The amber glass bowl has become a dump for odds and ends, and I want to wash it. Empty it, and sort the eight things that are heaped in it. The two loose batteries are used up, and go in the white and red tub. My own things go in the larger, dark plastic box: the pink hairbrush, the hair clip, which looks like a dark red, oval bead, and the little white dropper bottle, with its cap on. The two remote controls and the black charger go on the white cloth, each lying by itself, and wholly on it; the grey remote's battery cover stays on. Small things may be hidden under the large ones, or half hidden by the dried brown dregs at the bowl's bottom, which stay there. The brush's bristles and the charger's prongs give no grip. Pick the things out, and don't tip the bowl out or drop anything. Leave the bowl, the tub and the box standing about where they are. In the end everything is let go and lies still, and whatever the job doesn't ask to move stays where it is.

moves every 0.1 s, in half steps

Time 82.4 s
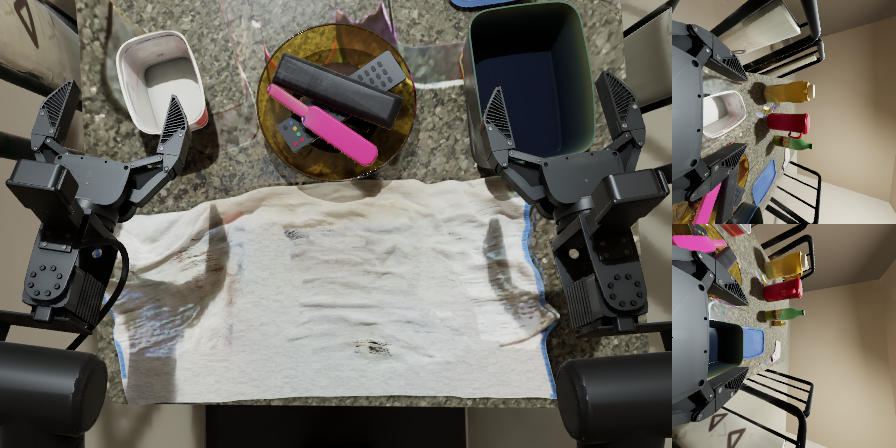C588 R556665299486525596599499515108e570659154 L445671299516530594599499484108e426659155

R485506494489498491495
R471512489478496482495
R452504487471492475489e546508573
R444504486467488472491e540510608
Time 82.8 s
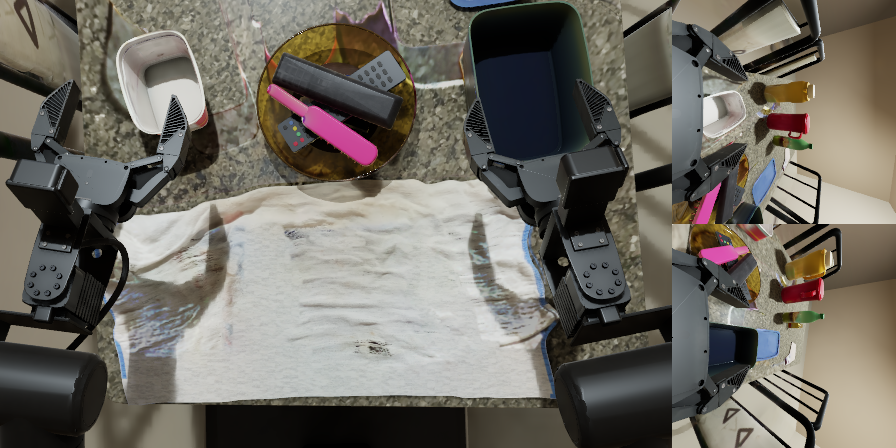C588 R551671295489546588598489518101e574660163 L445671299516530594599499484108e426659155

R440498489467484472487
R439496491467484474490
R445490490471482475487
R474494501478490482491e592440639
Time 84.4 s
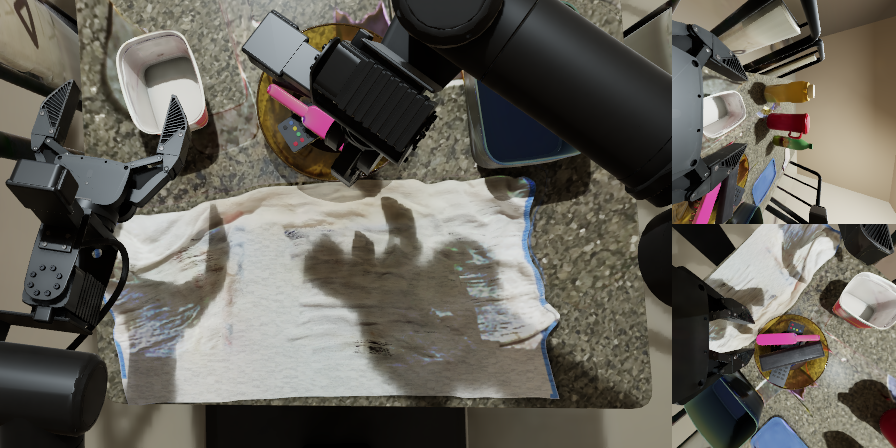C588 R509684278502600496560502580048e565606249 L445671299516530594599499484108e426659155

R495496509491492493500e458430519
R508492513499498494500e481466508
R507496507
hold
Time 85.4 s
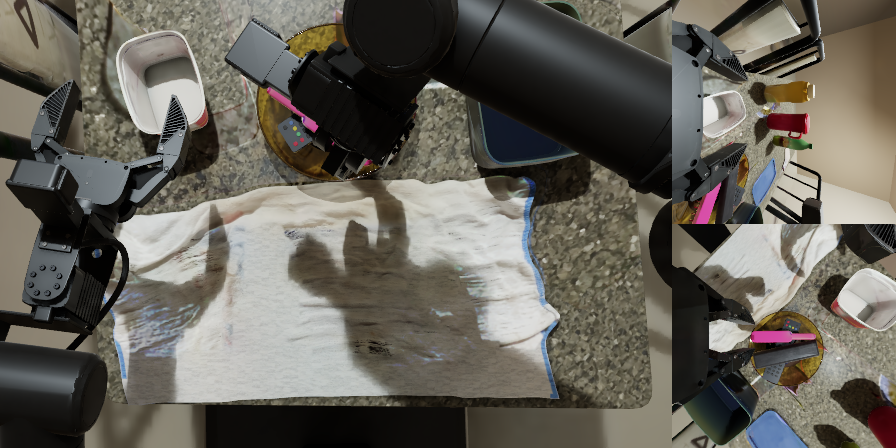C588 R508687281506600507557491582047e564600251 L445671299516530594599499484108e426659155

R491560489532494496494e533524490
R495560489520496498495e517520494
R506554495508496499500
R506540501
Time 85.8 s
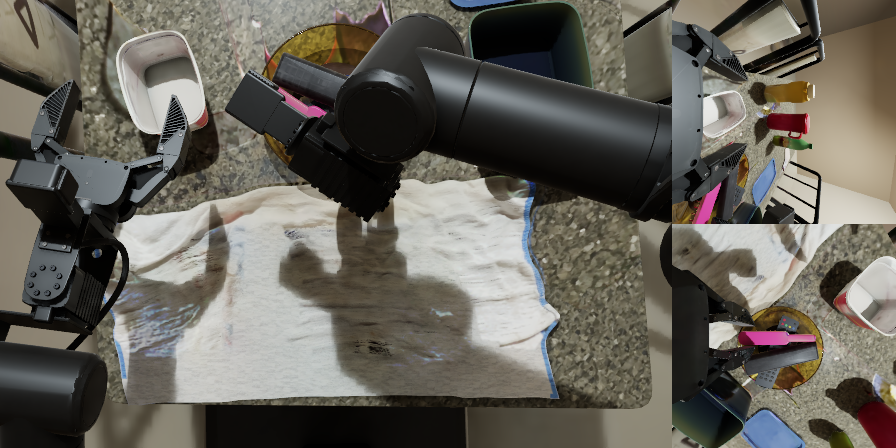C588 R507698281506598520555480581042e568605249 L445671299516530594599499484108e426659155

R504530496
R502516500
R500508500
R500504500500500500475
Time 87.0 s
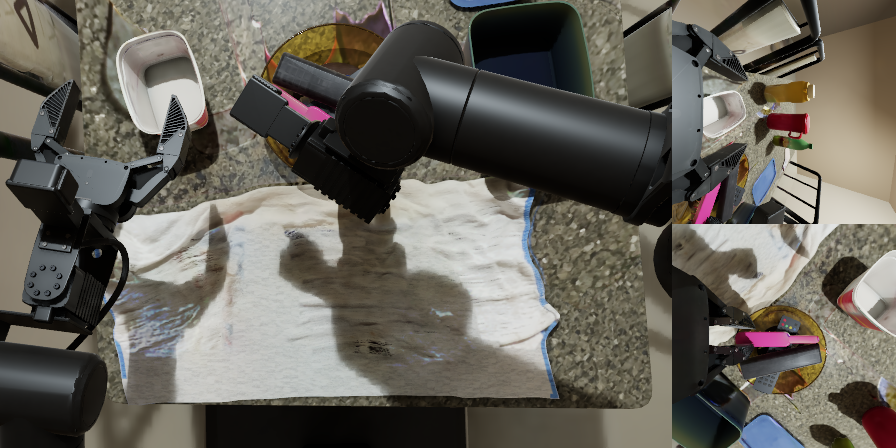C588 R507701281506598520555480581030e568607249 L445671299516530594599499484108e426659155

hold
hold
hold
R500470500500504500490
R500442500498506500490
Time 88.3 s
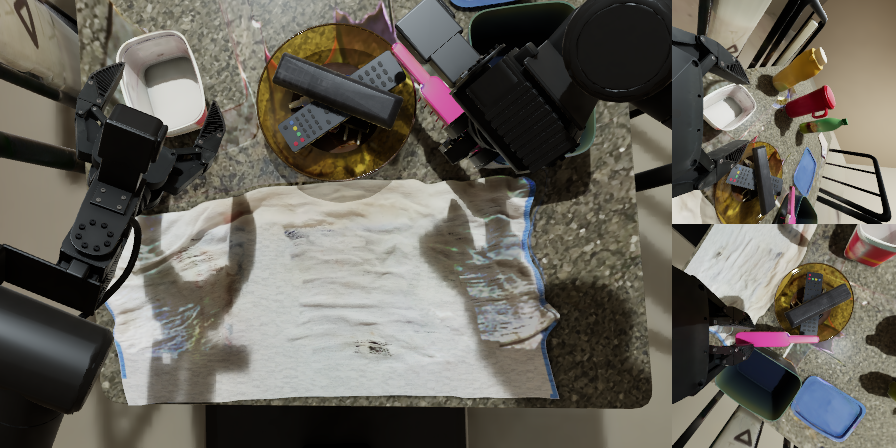C588 R543685284503600508578493562030e596598239 L456677299516558580588528462099e411657182

R609476524496524504490 L556500512477536545490
R609478522496524504490 L554502512477538545493
R589508520494526505490e530486479 L550504513477540543491
R568540517494526505490e513498489 L539512510469546548493e438312700
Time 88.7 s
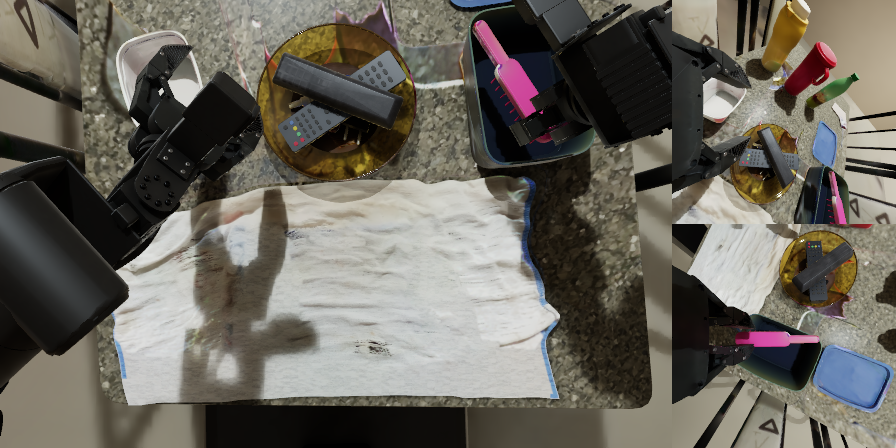C588 R562686287500600503588498548030e604596234 L471679299521573566568538437089e405644211

R539568508496516500490 L533510510466552552491e470298697
R516584502498510498490 L520506518466552554493e501294671
R498580496 L514506521469552548490e525300634
R498566498 L518506520472552539493e541316600
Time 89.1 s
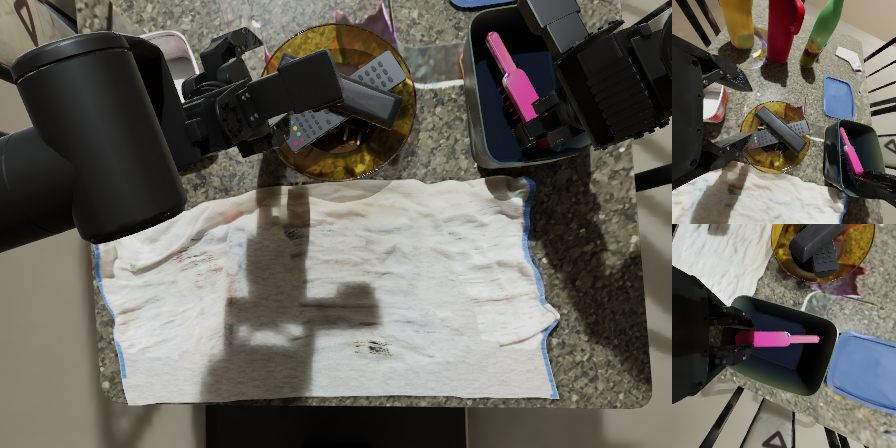C588 R566701288501600502590498543030e603601234 L483682299519590538528532410079e407613240

R498546502 L516508520476550533491e552344569
R498536500 L518510520477548527493
R498516502500500502514 L520514518476546519491
R498504502500500500513 L522514516474546515493
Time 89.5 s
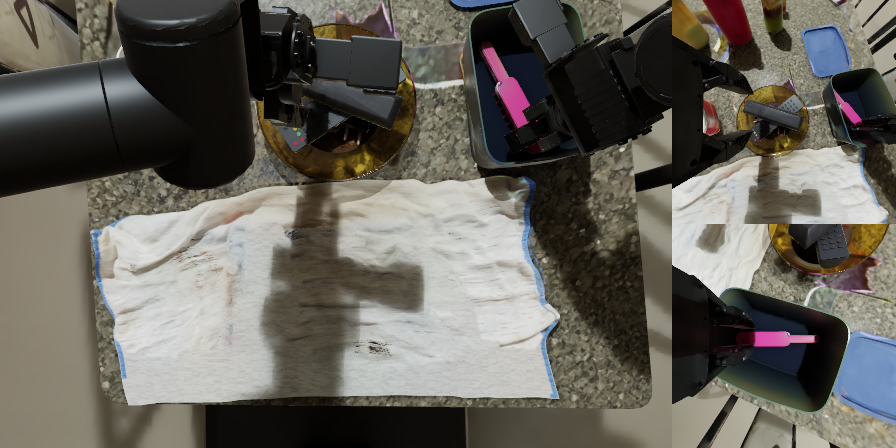C588 R565707287500600501590499543035e601604234 L492684300514598512485515402069e421591250

R501498506500500500511 L526514515473546509490
R498498504 L532514517474546503493
R500496504 L510510517486522500495
R498496504 L494508515
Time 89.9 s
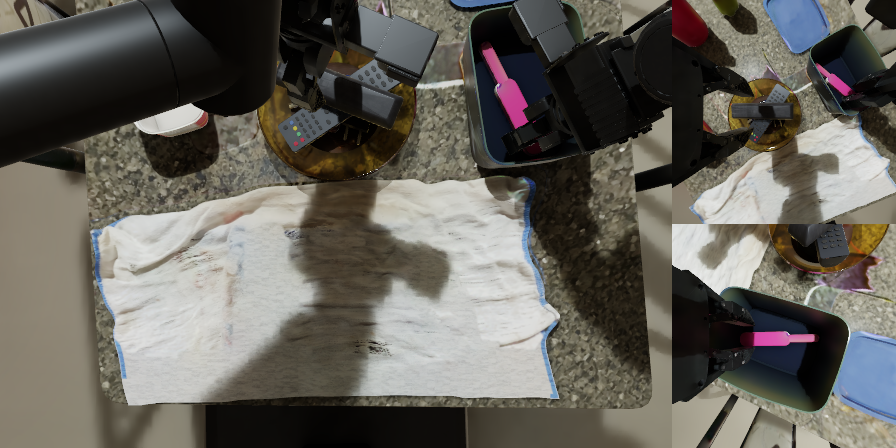C588 R565708287500600501590499543042e601604234 L498685301511599495459500409061e432588253

R498496504 L491504507500494498500
R498498502 L494504505
L492504505500496496500e488510497
L491502505500494496500e486510498
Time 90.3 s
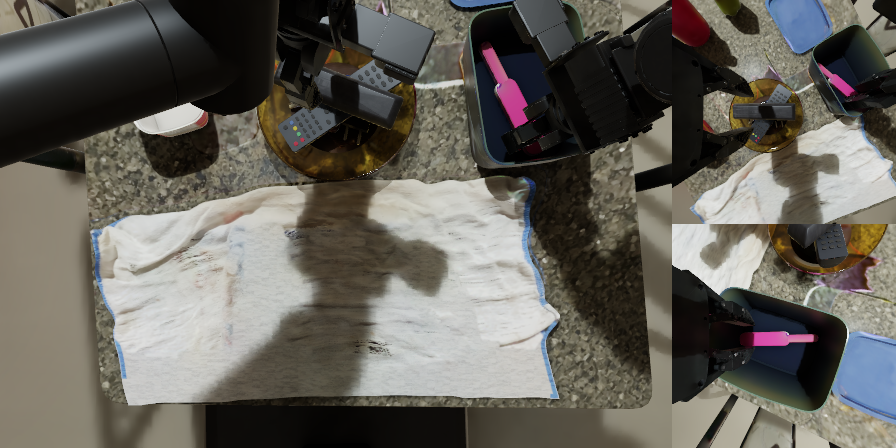C588 R565707287500600501590499543042e601604234 L497686302511599495460500408061e431589253

hold
hold
hold
hold
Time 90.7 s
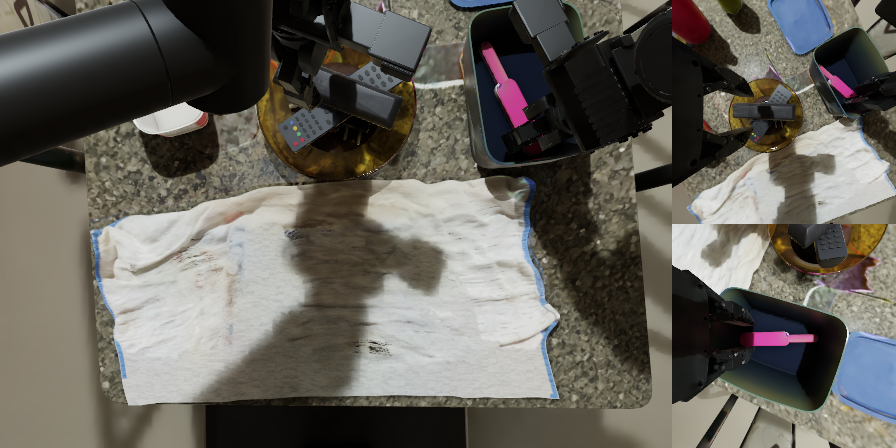C588 R565707288500600501590499543042e601604234 L497686302512599495461500408061e431590253

hold
hold
hold
R500468500 L506530499498500500500
R500436500 L512560499
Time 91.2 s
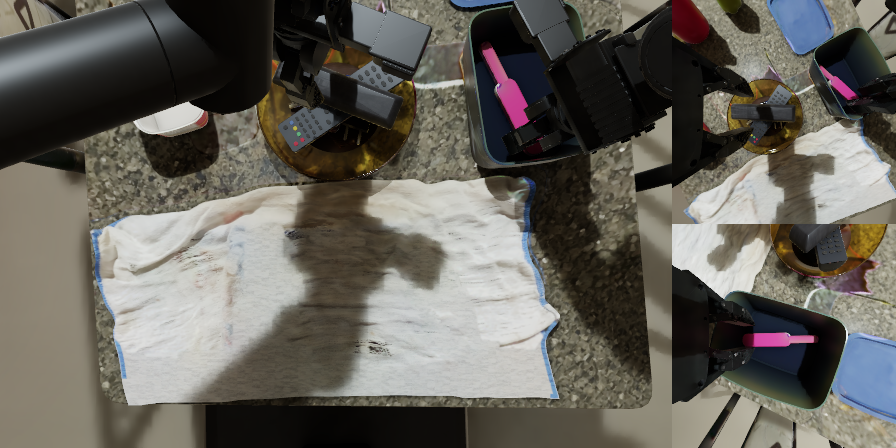C588 R565703287500600501590499543042e602602234 L498689302512599495461500408061e432592253

R503406506 L511574495
R505392506 L504572496496502500500
R538404500 L500554498
R572424492 L496538498e504538496
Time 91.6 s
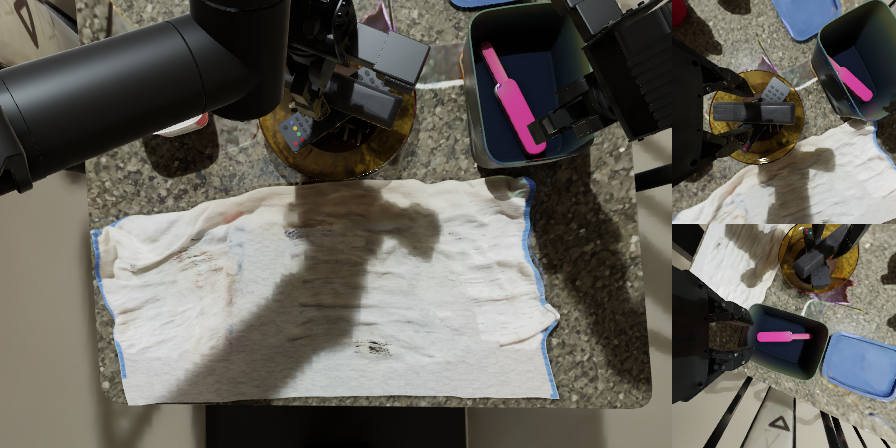C588 R570685286500600501590500543042e606594232 L499701302512599493460499408061e436599253

R553460492 L498518498e498526496
R516484500 L502508496
Re502482498 L500502500500498500468
Re502484498 L500502500500498500468
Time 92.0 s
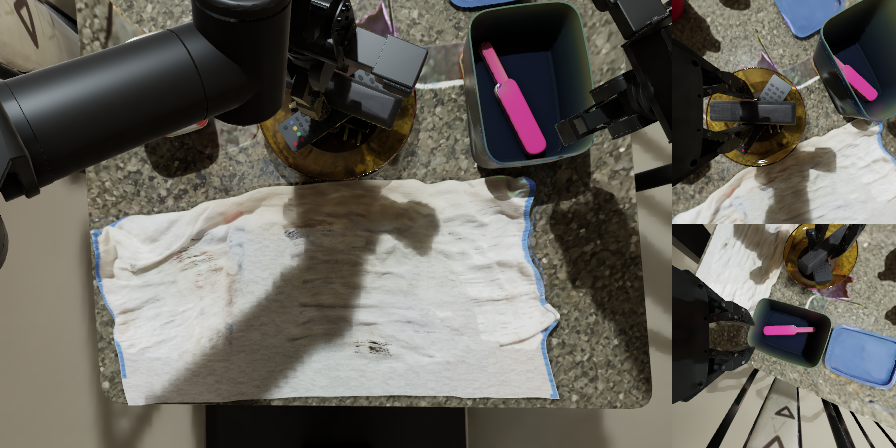C588 R573681286500600501590500543042e609591229 L499703301512599493461499408048e435602252

R506500499 L500500500500500500476
R504502498 L502500500500500500487
R502502496 L502500500500500500487
L500500500500500500487
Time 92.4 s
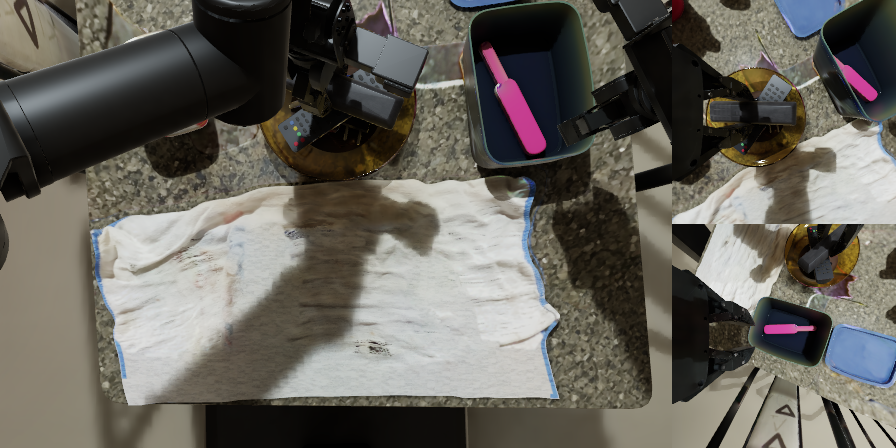C588 R574681286500600501590499543042e609591229 L499703301512599493461499408043e435602252

hold
hold
hold
hold
L500472500
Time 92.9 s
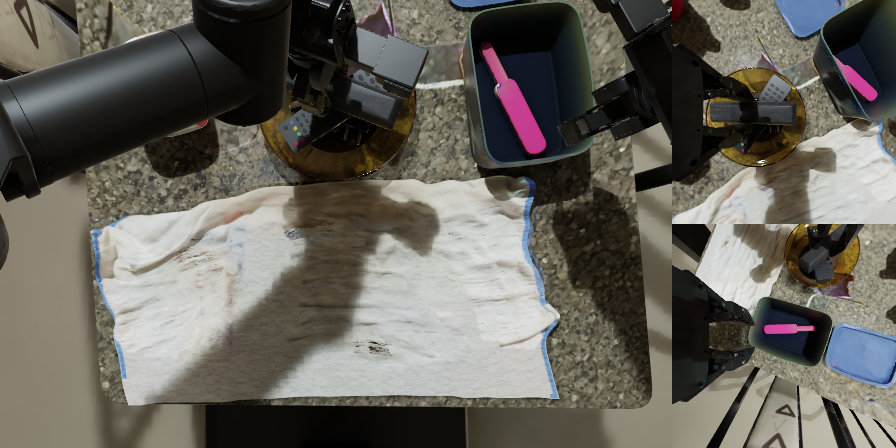C588 R574681286500600501590499543042e609590229 L499702301512599493461498408043e435601252

L500442500500502502490
L487438475504504504490
L476452444504506504490
Re500482500 L462480414500506504490e428484486
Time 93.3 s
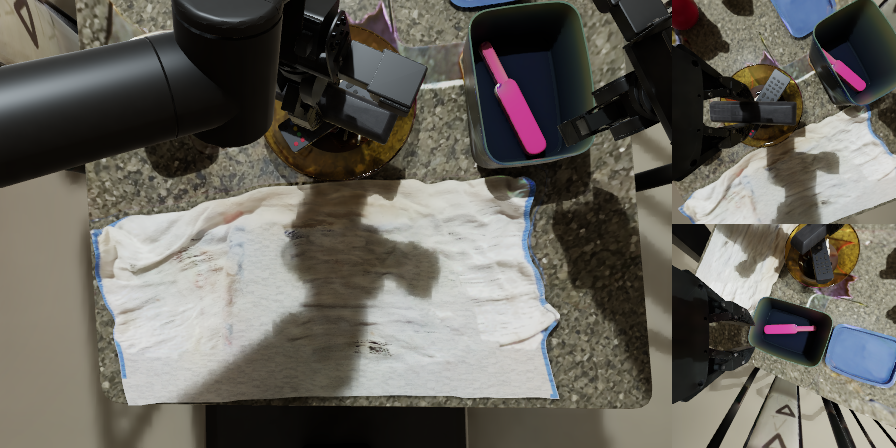C588 R574681285500600501590500543042e609590230 L495693293509599494459499409043e427595252

Re500478500 L457498404502506504490e430498482
R473500509502478496500 L460508396500506504490
R433506514500456498500 L460506396500508504490
R395508516496436500505 L456506398500506504490
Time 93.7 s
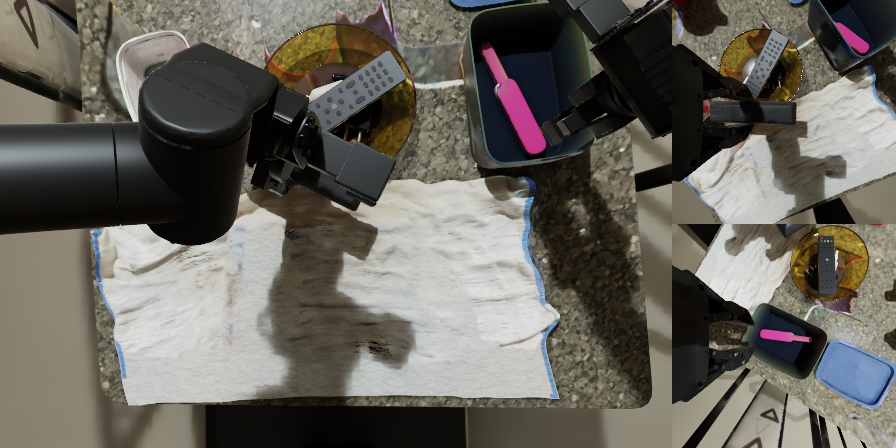C588 R567682288502600501580498561043e603588234 L486694273506600495456499410043e415594248

R385510519494426501505 L454506396500506504490
R373508516494422501507e423466551 L456508396500506504490
R379510514494420499505e421446545 L454508398500506504490
R395506516498422496506 L456508396500506504490
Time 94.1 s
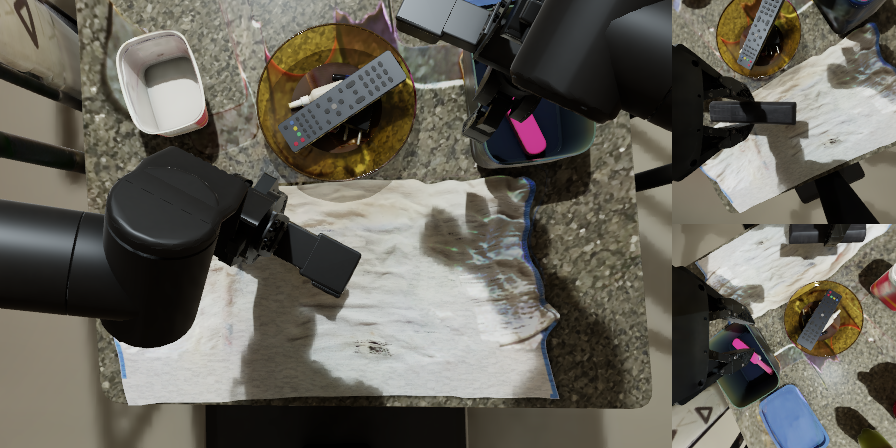C588 R544684292499600499543501590049e590585243 L479695256504600496453499412043e407594244

R409508516496428496500 L456508394501506506490
R413508512496430496506 L466536415499508506490
R419508515496432496500 L475564438498508504490e499548492
R425508514496436496505 L484570468e506548495
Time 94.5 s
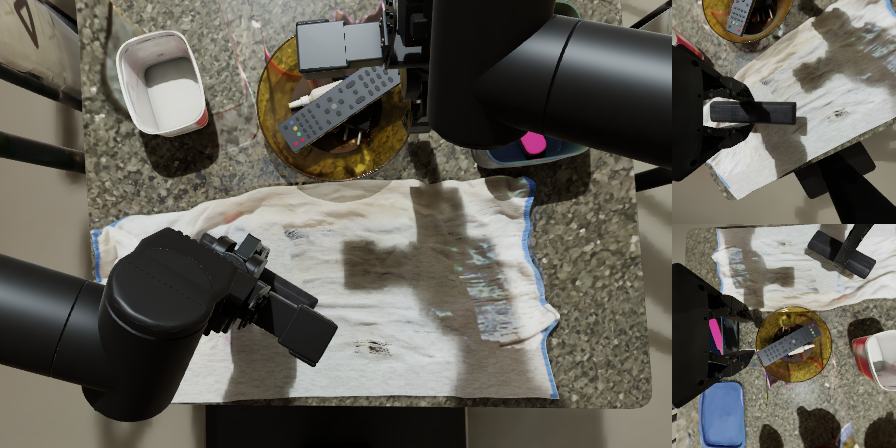C588 R520686296499600497488503599056e574580249 L471703240500600498449498414043e404601242

R429510516495438494500 L494564479
R429510516496438496505e441520513 L498548496
R429510516496438496500e443534510 L498538496
R464510504496464496500 L500520498500500502514
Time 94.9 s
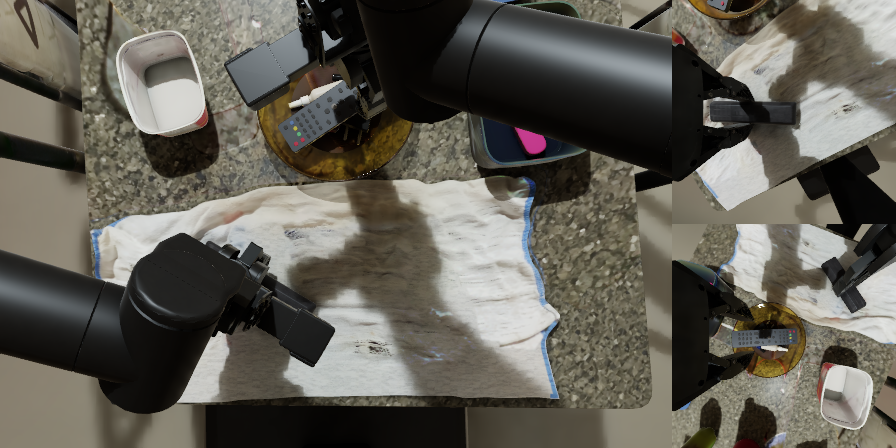C588 R503687299500600495449504586061e563584252 L471712238500600497449497414044e405606241

R498504498498490496500 L500508498500500502513
R518500500497498494500 L500502500500500500510
R518500498497498494500
R516500498499498494500
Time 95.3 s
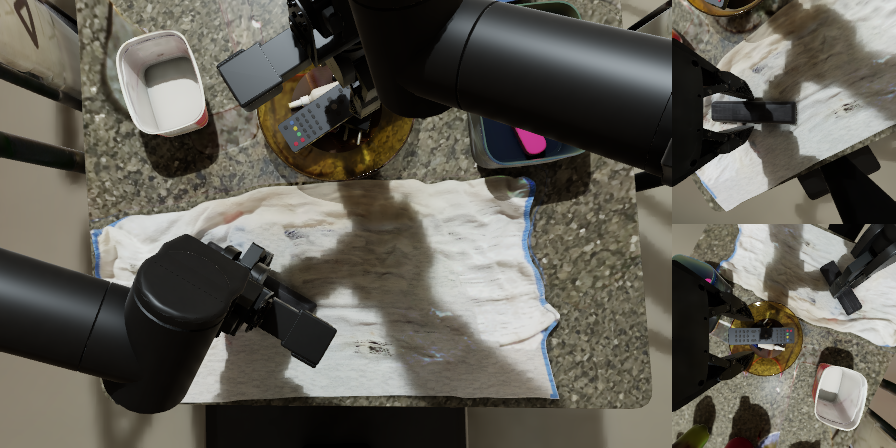C588 R502687299500600495448505585061e562585252 L471712238499600497449497414054e406607242

R516500496499498494500
R512500499
R508500499
R504500500
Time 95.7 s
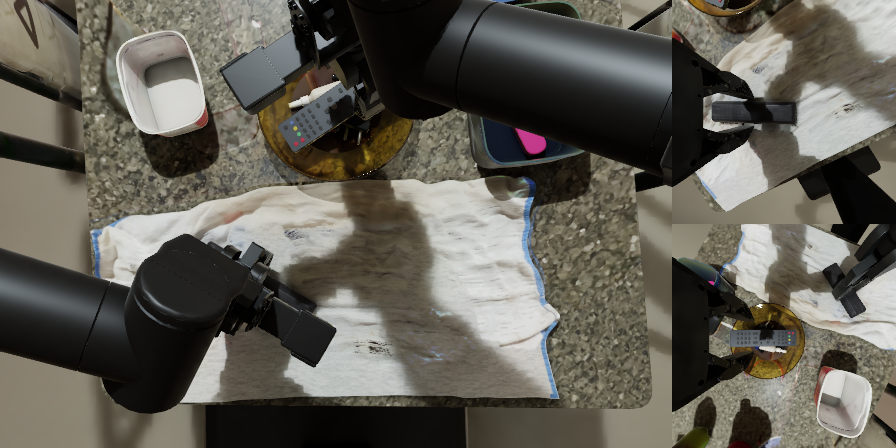C588 R503687299502600494447506585061e561584252 L471712238499600497449497414054e406606242

hold
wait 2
R502530498 L498468500
R501562494498498500500 L498434500
R503578490 L483418528502488500500
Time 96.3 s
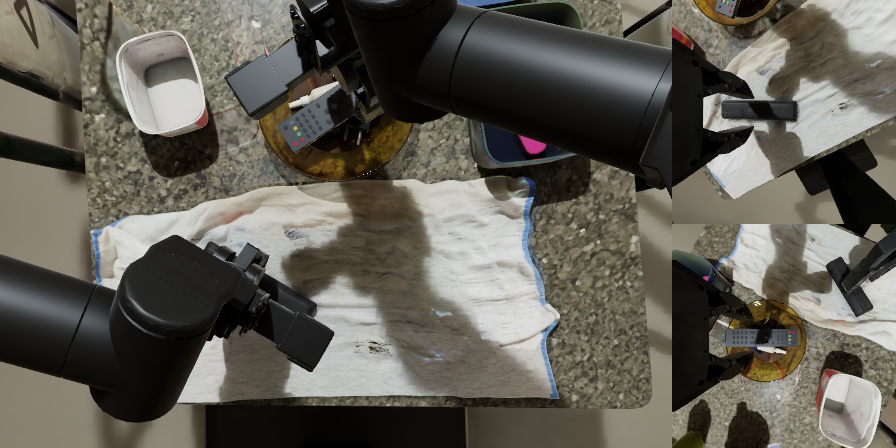C588 R504692299503600495446506584061e561587252 L470707238499600496449496414054e404603242

R505576489 L466420554502478500500
R503554494e500554496 L448432574504468500500
R503538494e506548495 L443444581504464500500
R495520494 L437450584502462500500
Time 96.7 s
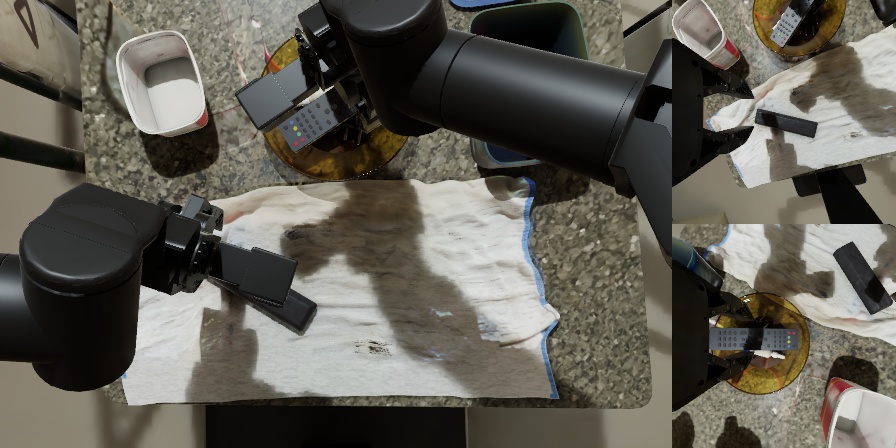C588 R504704298503600494446507584061e560596252 L459693252499600496471496404054e393594235

R498510496 L437450586502462500500
R500502500500502500469 L437450586502460502500
R500500500500502500469 L437452584502460502500
R498500500498500500477 L462470553502476500500
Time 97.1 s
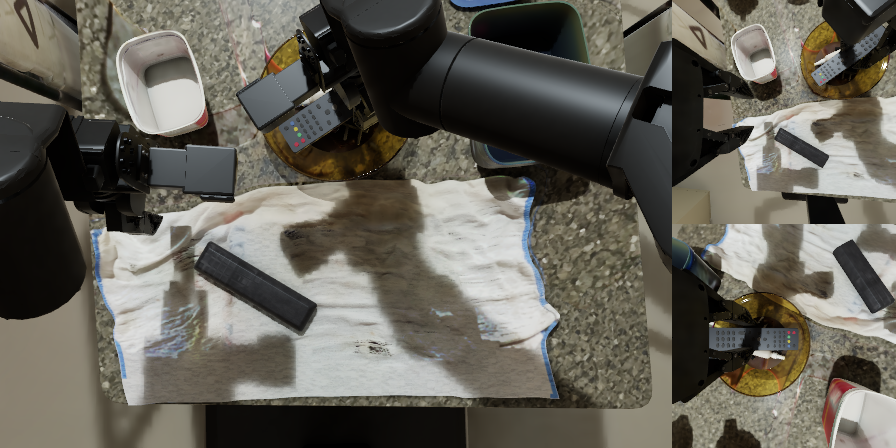C588 R505705298503600494447507584044e560597251 L447684266499600496495496400054e388590230

R498500500498500500487e504512498 L488488519502492500500
R498500500500500500487e506512497
R498502498500502502487
hold
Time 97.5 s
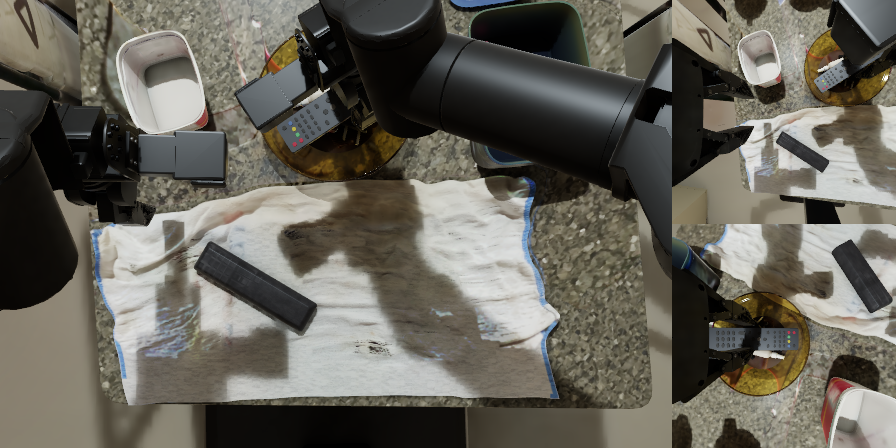C588 R504705298503600494447507584045e560599251 L445683268499600497499497400054e387589230

hold
hold
hold
hold
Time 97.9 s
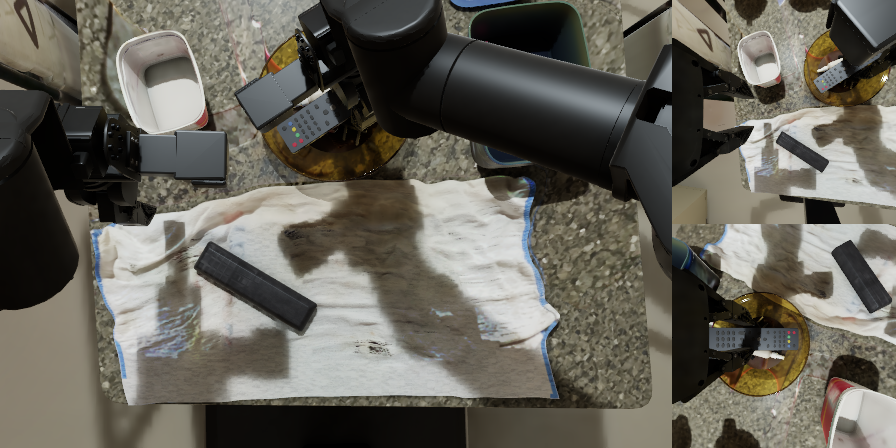C588 R504705298503600493446507584045e561599251 L446683268499600497499497400054e388589230

hold
hold
R502472500
R502444500
R507436477500500504490
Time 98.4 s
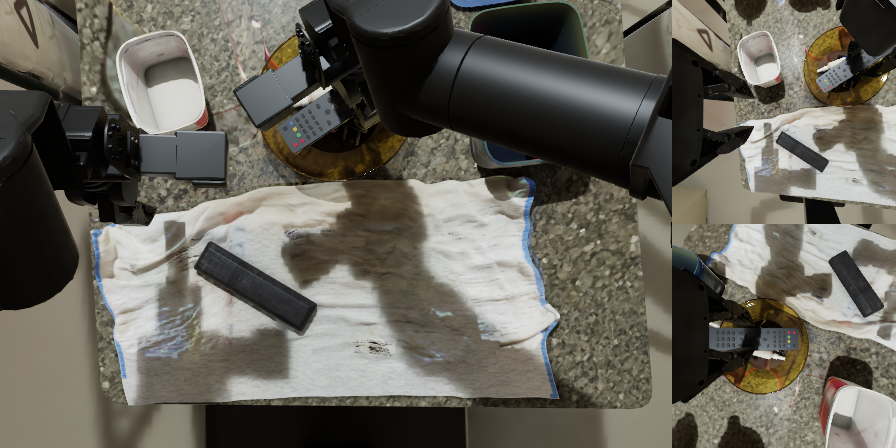C588 R505699296503600493447507584045e564596251 L446683268499600497499497400054e388589230

R518446448501502508490
R531470418501502508490e591484482
R536486407501502508490e590498476
R533498398499500508490 L528504513500502498500
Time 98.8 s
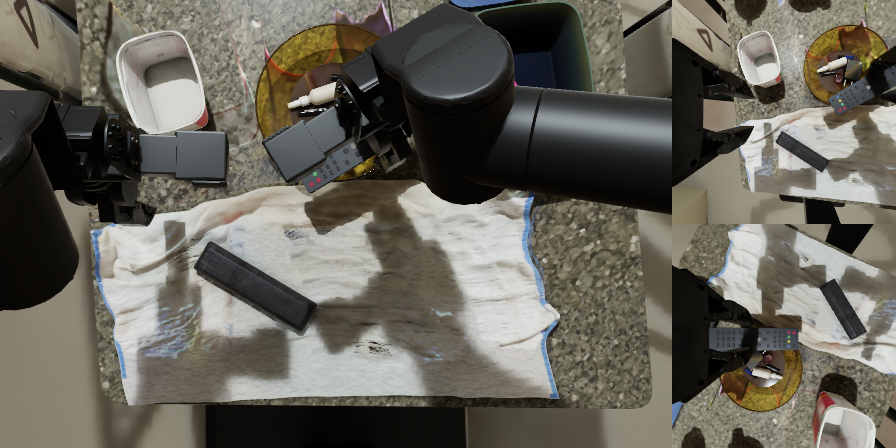C588 R511694280497600494448504586045e581592247 L447683269499600497498497400054e389589231

R535500396499500506490 L553508526502506496500
R537498395499502506490 L579514539503508494505
R541498397499502506490 L591518544501508492505
R539500399499502506490 L598518545501508492506
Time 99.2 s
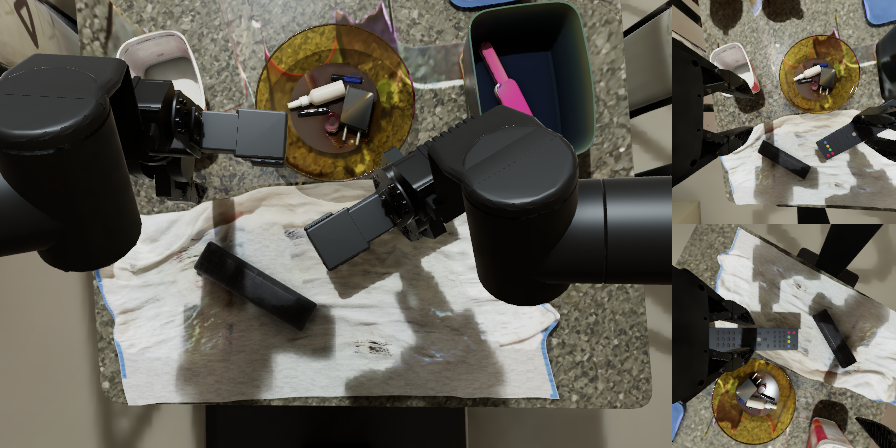C588 R519693260493600494450501586045e594592241 L463686276504600498493498400058e399593239

R539502395499502506490 L594518546501506494500
R529532418499502506490e548534460 L591516544501506494505
R520562441497502506490e533550468 L589516544503506492500
R512570464 L585516543503506492500
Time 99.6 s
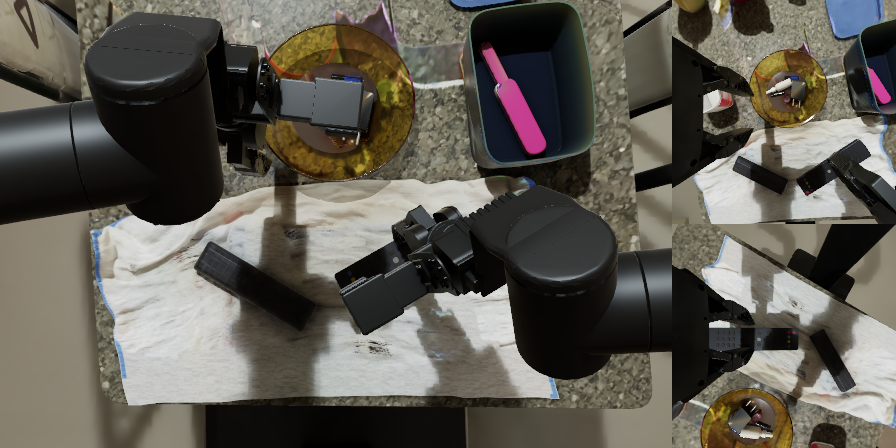C588 R524701247488599494451499587045e603598234 L482689285509600499488500401063e413597247

R506562481 L583516541501506494500
R502546498 L581516539502506496500
R502538496 L577514540504506496500
R500520498500498500514 L577514538503506494506
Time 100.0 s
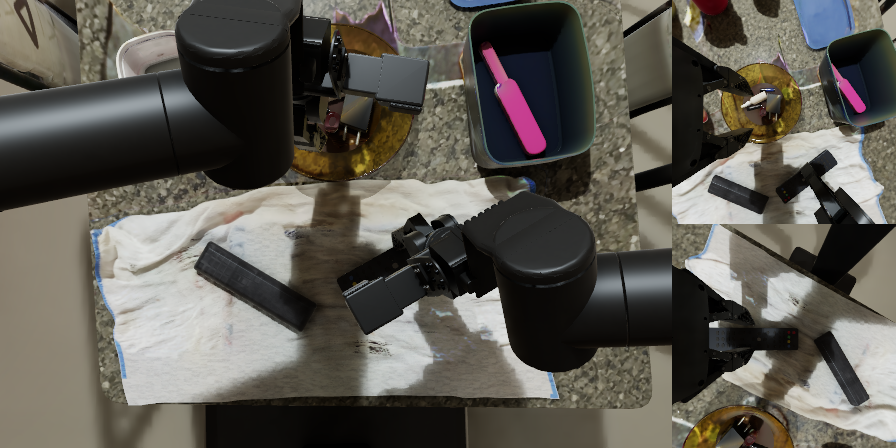C588 R524709246488599493451500587045e602603234 L498692293513599501483503402064e426600251

R500508496500500500513 L577514540501506494506
R500502500500500500510 L543510523502504496505
L509504509
L496502504
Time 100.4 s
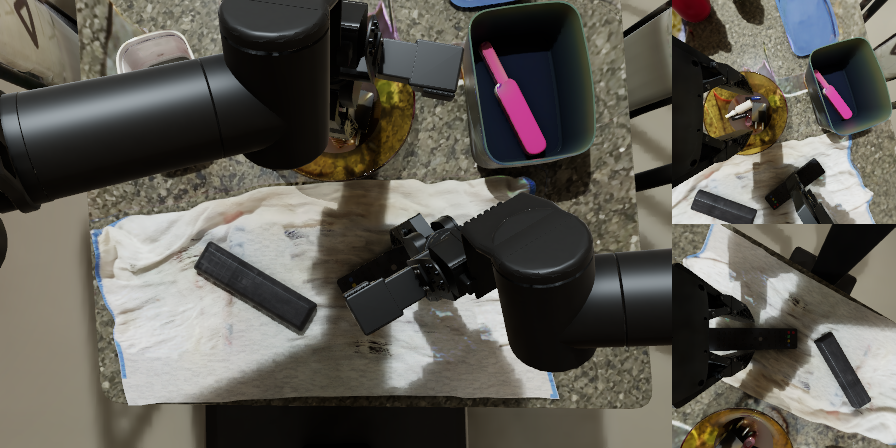C588 R524710246488599493451500587056e602603234 L506693296515599501481504402069e434602252

hold
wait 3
R500472500 L502532500502500504500
R500444500 L504564498507500507500
R512424519500510502500 L503582492505500508500
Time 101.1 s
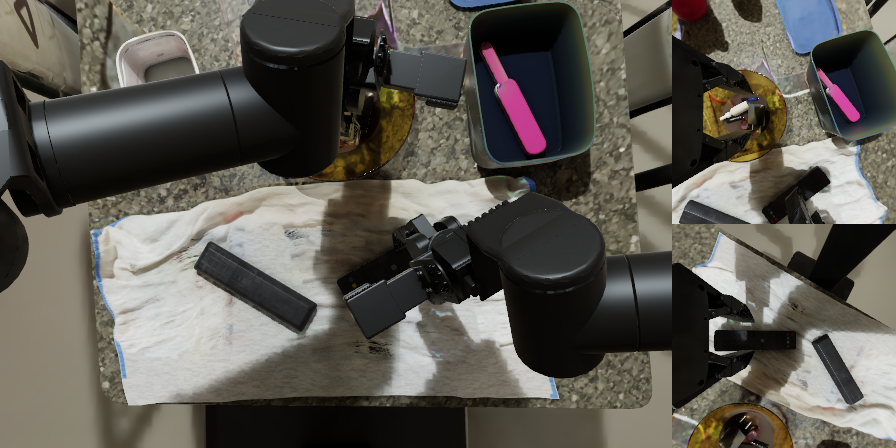C588 R525703245488599492452501588056e604600233 L507701297513599505480507402069e437606252

R530418531500518500500 L501580494
R550432551500530498500 L500558498
R561446560500538498500 L498540498
R570456565498542498500 L498518500
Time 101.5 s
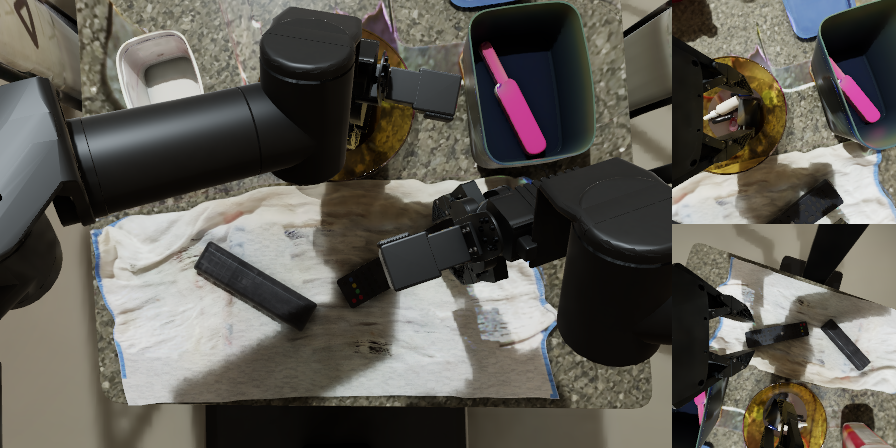C588 R536691254488599492472504596056e611594227 L507711297512599505481507402069e440612250

R570456565498540498500 L498508498e499516494
R570454567498540498500 L498502500500500500469e497514494
R570454565498542498500 L502502496498500500469
R543472541500526498500e512500485 L500500498500500500477
